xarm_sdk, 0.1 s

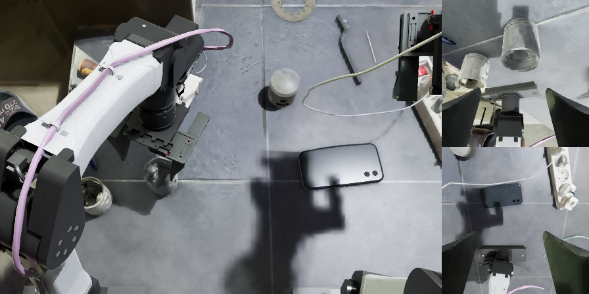R 271 -275 317, 45 0 -89, 0 -100 0, 87. L 234 117 116, -17 8 -98, -38 -92 -1, 87. Camera -2 -6 848, 34 1 -94, 1 -100 0
right.set_servo_cartesian([270.5, -275.5, 317.3, 179.9, -27.0, 0.1])
right.set_gripper_position(850)
left.set_servo_cartesian([233.9, 117.0, 116.4, -179.3, 10.9, -22.3])
left.set_gripper_position(850)

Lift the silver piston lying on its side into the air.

left.set_servo_cartesian([231.6, 111.6, 103.5, -180.0, 11.7, -22.7])
